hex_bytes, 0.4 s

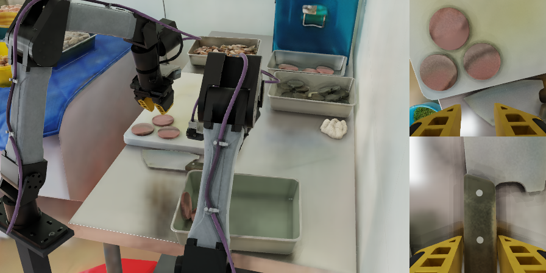R 17 665 960, -43 90 10, 29 3 96, 28. L -120 572 1091, 11 97 23, 89 1 -45, 26. Camera 687, 0 52 86, 100 0 0

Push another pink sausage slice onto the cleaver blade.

8057FB80D80A8077F0FFF800800800800800800BC6
